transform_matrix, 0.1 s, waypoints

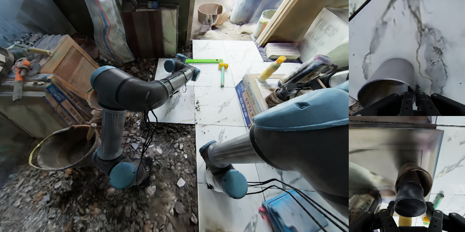R 503 -635 296, 50 1 -86, -3 100 0, 64. L 606 91 45, -40 26 -88, -56 -83 1, 7. Camera 80 14 758, 42 4 -91, 6 -100 -1
right matrix: -0.864 -0.030 0.502 0.503 -0.027 1.000 0.013 -0.635 -0.502 -0.002 -0.865 0.296; gripper: 0.064
left matrix: 0.726 -0.561 -0.397 0.606 -0.499 -0.828 0.256 0.091 -0.472 0.013 -0.882 0.045; gripper: 0.007

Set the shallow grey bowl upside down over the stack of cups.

right matrix: -0.868 -0.030 0.496 0.501 -0.024 1.000 0.018 -0.635 -0.497 0.004 -0.868 0.294; gripper: 0.080
left matrix: 0.728 -0.563 -0.392 0.607 -0.503 -0.826 0.254 0.091 -0.466 0.012 -0.884 0.075; gripper: 0.000
